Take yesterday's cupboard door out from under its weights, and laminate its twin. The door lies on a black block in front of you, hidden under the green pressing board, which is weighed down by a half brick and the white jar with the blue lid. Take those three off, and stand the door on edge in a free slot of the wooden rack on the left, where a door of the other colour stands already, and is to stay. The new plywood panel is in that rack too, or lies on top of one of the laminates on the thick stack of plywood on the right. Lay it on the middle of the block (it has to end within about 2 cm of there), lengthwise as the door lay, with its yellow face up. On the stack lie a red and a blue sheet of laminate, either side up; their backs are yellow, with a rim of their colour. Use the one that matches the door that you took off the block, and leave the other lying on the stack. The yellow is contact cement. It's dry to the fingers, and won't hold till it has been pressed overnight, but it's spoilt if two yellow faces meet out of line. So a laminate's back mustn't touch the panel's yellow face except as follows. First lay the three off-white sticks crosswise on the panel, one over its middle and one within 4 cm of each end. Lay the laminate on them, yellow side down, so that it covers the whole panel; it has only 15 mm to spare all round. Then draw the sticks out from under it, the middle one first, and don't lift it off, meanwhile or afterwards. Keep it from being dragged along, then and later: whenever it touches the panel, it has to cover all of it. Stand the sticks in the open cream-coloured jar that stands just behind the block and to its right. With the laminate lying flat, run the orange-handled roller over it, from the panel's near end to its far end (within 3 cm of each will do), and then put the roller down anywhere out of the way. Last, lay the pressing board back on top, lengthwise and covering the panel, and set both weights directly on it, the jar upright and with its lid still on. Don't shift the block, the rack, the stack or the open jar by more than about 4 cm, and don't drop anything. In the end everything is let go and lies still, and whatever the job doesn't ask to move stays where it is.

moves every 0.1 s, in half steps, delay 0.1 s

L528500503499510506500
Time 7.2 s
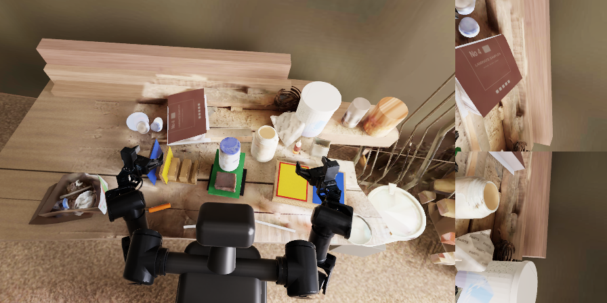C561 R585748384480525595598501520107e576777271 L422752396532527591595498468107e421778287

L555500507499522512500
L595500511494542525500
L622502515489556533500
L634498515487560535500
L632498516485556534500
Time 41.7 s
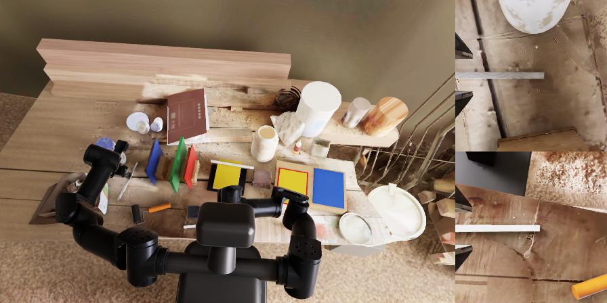C561 R478812330466594499493499600038e566756323 L374812388504599514596500471037e378732313

hold
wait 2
R494526499
R486552497498498498500
R485558493
R485548495
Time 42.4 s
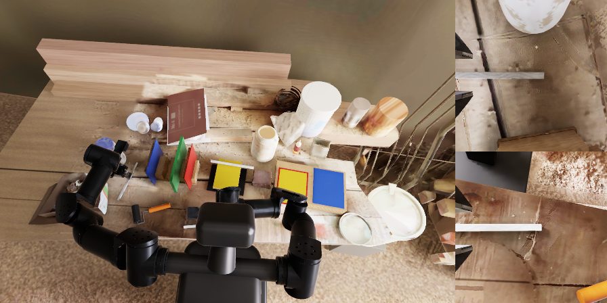C561 R476820330467594498492500600038e565756323 L374812388504599514596500471037e378732313

R492526497500500500462
R497510494500500500462
R498502496500500500475e501488510
R498500496500500500491e501488512
R500500502500500500491
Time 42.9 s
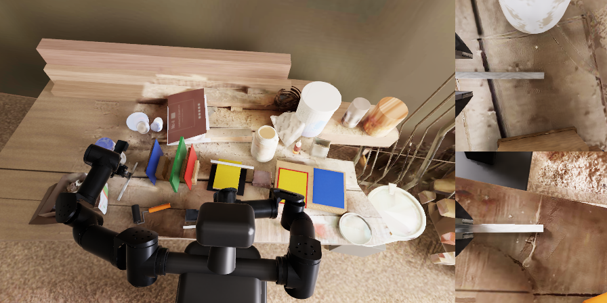C561 R475823329467594498493500600010e564756323 L374812388504599514596500471037e378732313

R500500500500500502491
hold
hold
hold
hold
hold
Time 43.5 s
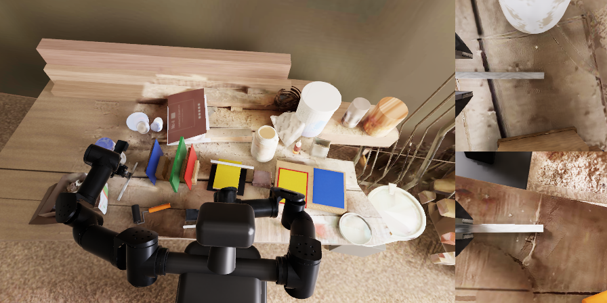C561 R475823329466594498493500600010e564755324 L374812388504599514596500471037e379733313

hold
R500480504 L500526504
R503460506498498500491 L503554508
R516432537494496501491 L504562504498502502500
R528416566490494503491 L504552502
R542408603494498503491e548388560 L502528502500502500462
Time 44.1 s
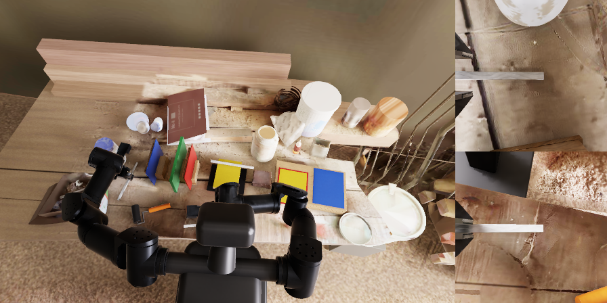C561 R477812333465593490489507599010e567747328 L375822390503599514596501471037e381736315

R551412616496502500491e549382550 L500510498500500500462
R559424631500508498491 L498500500500500500474
R561434633502510498491 L498498500500500500491
R561454635506516497491 L498498500500500500491
R563470637508524497491 L498498500500500500491
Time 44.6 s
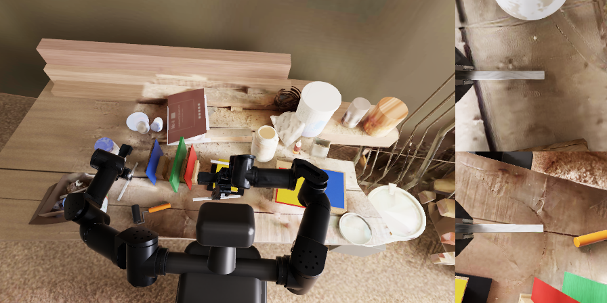C561 R490795362464593489494509599010e577727337 L375824390504599513596501471010e382737315

R560496629510530495491
R558514627514532495491
R538528587512524497491e495524494
R521536550508516499491e493534493
R503540514500508500491
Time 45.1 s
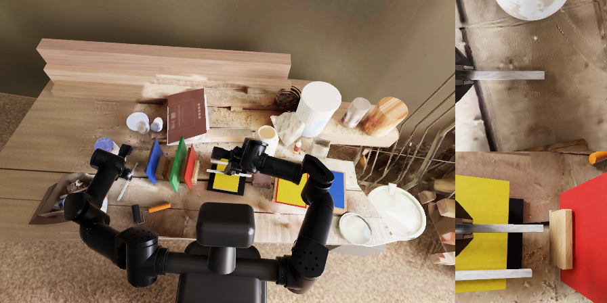C561 R502798388467594506516499599010e578725337 L375824389504599513596500471010e382737315

R500534502
R496518498500500500517
R498506498500500500517 Le496488504
R498500500500500500514 Le496490504
L496498502
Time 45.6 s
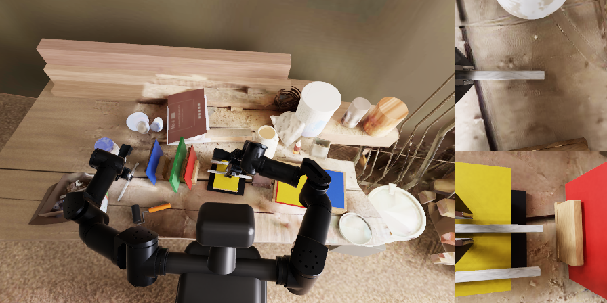C561 R503803388467594507517499598025e578728336 L375823389504599513596500471010e381735315

hold
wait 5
R510476497500498502500 L502470502
R522452496 L502438502502502500490
R557432489500496516500 L515394507508510499490
R584426478499494530500 L527368508512516501490
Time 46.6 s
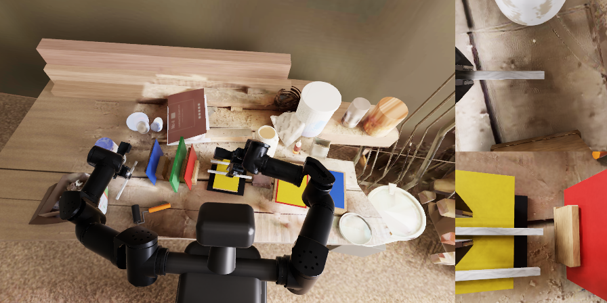C561 R506795386462592504514501599026e587726330 L376813389504599514595500468010e378731313

R616432473501506548500 L549364511520524502490
R621438464500516560500 L567372512524528502490
R630454456494528565500 L589392506526532502491
R628460452490532565500e599510334 L601404505528534503490
R624474452486536562500e570498351 L615422501529536505490
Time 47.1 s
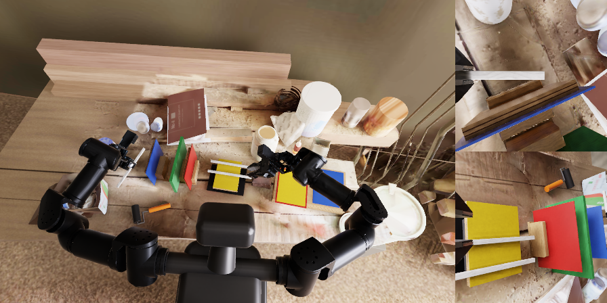C561 R532777377420559512523512596026e616724302 L395782392509594533584511447010e372722307

R616484449482540562500 L625430500529538505491
R610498449479542558500 L634446495525538508491
R604506450477544552500 L638456497525538510491
R591514447473548551500 L644468494521538510491e531520551
R581520446472548549500 L642476491517536512491e543520568
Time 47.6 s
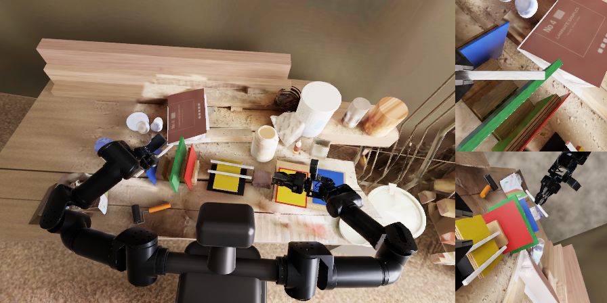C561 R557771367410513541542545579026e626719276 L428770392515586549561531427010e375722312

R567526443472550545500 L645486486511538515491
R561528446472552543500 L647492484507538515491
R549534447474556543500 L645504480500536516490
R544538452474558541500 L637508483498534518490
R532544451476558538500 L633520479490534519490
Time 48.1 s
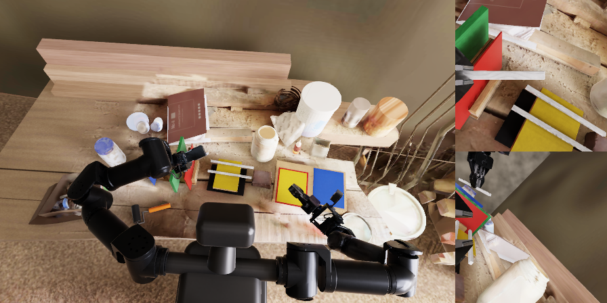C561 R573776357441493580548577542026e627716267 L464770387520586546531539414010e393720333

R528542455479560536500 L632532471484534520490e619452585
R516550456483562536500 L625546466476532518490e621452571
R510550461485564536500 L621556464470532519490
R501556464489566535500 L605574464463532516490
R495554468495568531500e437644470 L595590459459534512490
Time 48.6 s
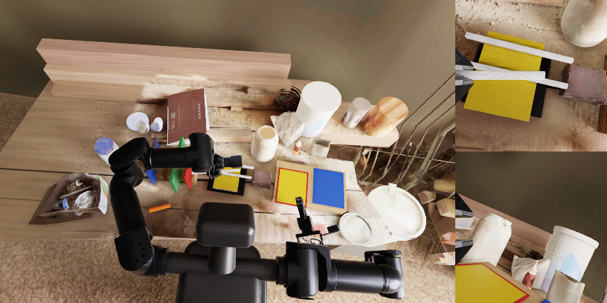C561 R582787349499495600536593505026e620733263 L498783377518597516498517401010e419711349

R490552475499564528500e413650452 L552598473471526511490
R497558470499564528500 L525598486483520508490
R498558476502562524500 L503574492490510505490
R502564474504564522500 L497550492496502502490
R504570474506566522500 L498522496498500500516
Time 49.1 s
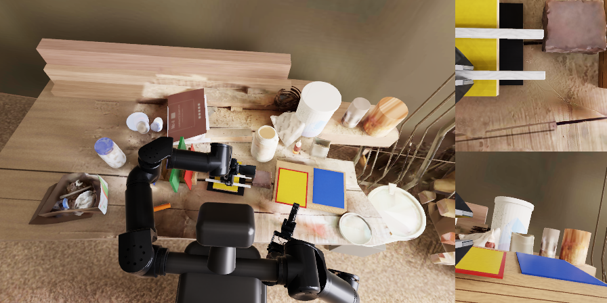C561 R581799345552497585515599494026e593765252 L505802374514599499483501402010e433712352

R502562484512568523500 L500508496498500500516
R508544497512552521500 L502502498500500500514
R513530505508536517500e387522511 L502502498500500500505
R513512507505518508500e438510508
R504508500500508504500
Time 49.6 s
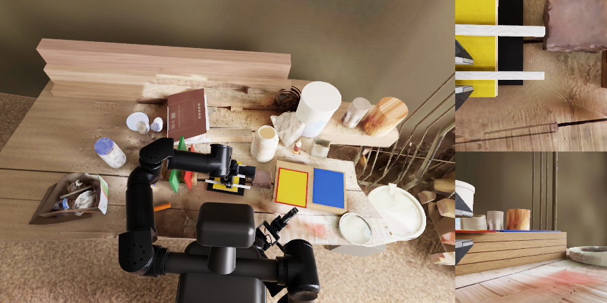C561 R583808344581501559499600500026e560778248 L505803374514599499483501402025e434713352

hold
hold
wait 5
R515500511
R532500521
R536496525
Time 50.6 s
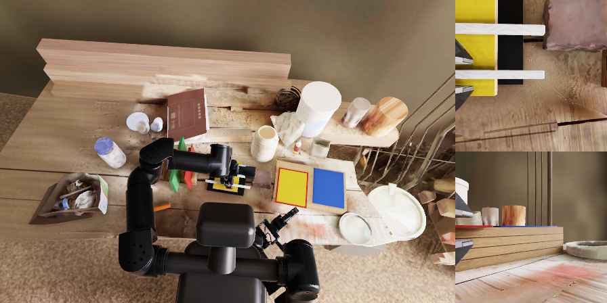C561 R586809345582502558498600499026e559778250 L505803373514599498483501402025e434713352

R530496523502500496500
R515498515502500498475
R505498506500498500475
R500498502500498500485
Re489500493
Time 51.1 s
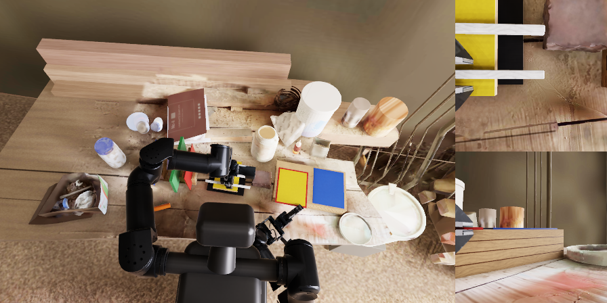C561 R590808348582501558500600500003e561779252 L505803373514599498483501402025e434713352

Re487500493
R498504498
hold
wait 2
R498472500499498494498 L494472501498496496500
R498444500497498490498 L490444503495492492500
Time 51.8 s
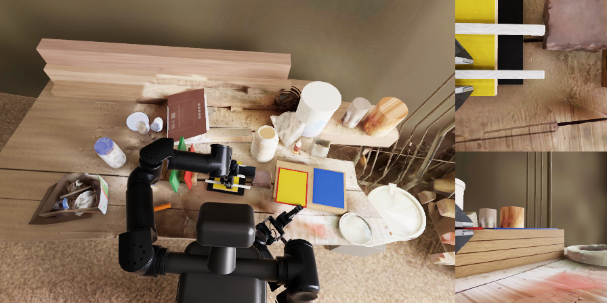C561 R590807348582500558501600498003e561779251 L505802372514599497484499401025e430713351

R493420509496492480498 L479408512486472477500
R487410515495488472498e505498491 L469388511475454464500
R479412512488482463498e519494486 L460386520472446456500
R471406515486476455498 L461394514472446454500
R456394520484468441498 L457402514472448454500e395536448
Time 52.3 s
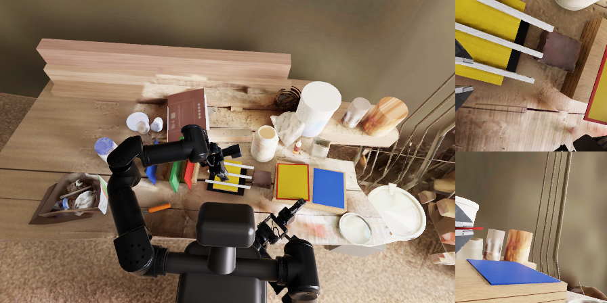C561 R587785351573485567525597494003e567777250 L498776373546588487517477404025e410712345

R446390523485464431498e540472438 L457408514471448452500e402536441
R442408520491468429498e539472448 L461420510469450453500
R441424516497470430498 L461428512469452453500
R428440521501472430498 L471456511479464466500
R422446521507476429498 L481480508486476477500
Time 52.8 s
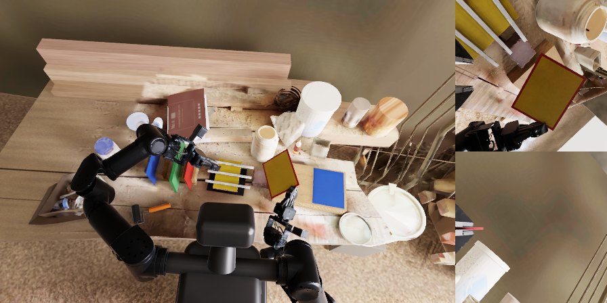C561 R568762357529455584579561505003e577772243 L489756376580559495537443427025e389718332

R412464524511480429498 L494492499491490489500
R410474525515482426498e504506520 L494500501
R406490523515488426498e488512521
R406498521517494428498
R401510519517498428498
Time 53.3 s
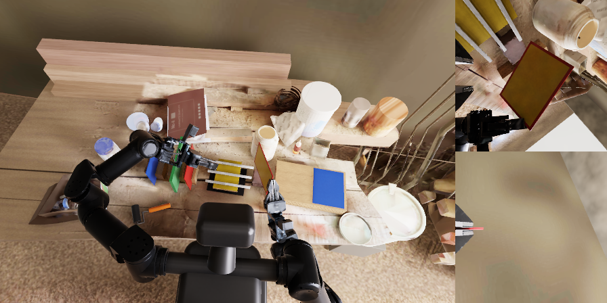C561 R542758362479442579597495522003e579773247 L489755375583555496538438431025e385719328

R401516519519502428498
R399528520517506430498
R399534518517508430498
R399540514516512432498
R401544513516516432498
